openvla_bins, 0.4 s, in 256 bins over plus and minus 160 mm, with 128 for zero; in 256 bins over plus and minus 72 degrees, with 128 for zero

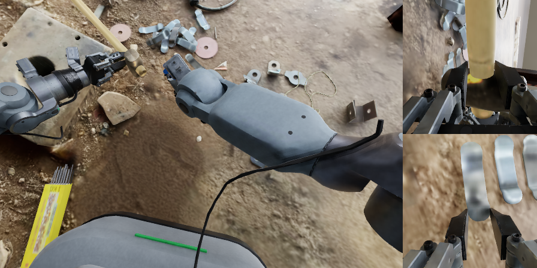R -52 -156 720, -16 -25 95, 79 -62 -3, 25. L -211 -217 617, 68 -53 50, 31 -40 -86, 29. Camera 708, 0 -18 -98

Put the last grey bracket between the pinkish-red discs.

125 124 131 129 129 128 0 122 124 122 128 128 128 0
